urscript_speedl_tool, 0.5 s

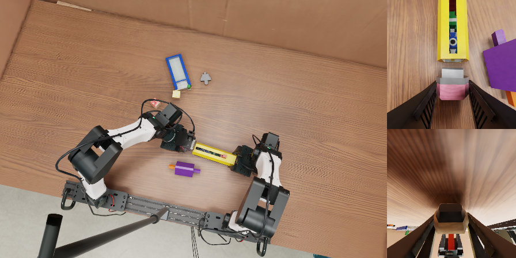R 146 1149 158, -48 86 15, -31 -1 -95, 50. L -46 1153 223, 48 86 -18, -32 -1 -95, 50. Camera 1172, 0 97 24, 100 0 0

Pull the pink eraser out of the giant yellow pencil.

speedl(in_tool([0.000, 0.000, 0.000, 0.00, 0.00, 0.00]), a=5) # right
rq_move(143) # right
speedl(in_tool([0.000, -0.001, 0.000, 0.00, 0.00, 0.00]), a=5) # left
rq_move(143) # left
